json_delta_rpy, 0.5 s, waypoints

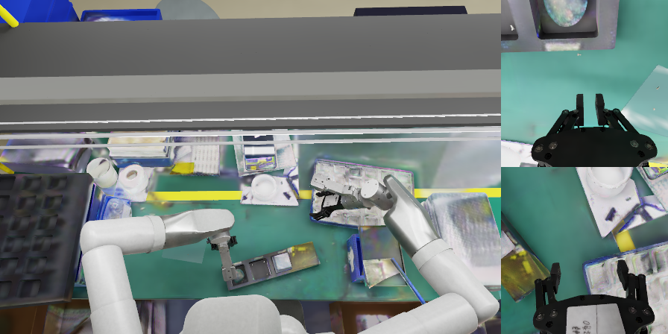R 446 -260 180, 24 52 -82, 91 -41 0, 69. L 356 61 61, 0 0 -100, -18 98 0, 14. Camera 49 -35 1315, 44 -1 -90, -7 -100 -2

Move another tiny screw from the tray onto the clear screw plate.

{"right": {"position": {"x": -0.2, "y": 0.0, "z": -0.1}}, "left": {"position": {"x": -10.5, "y": -14.6, "z": -9.6}, "rotation": {"roll": -0.1, "pitch": -0.2, "yaw": -1.0}}}
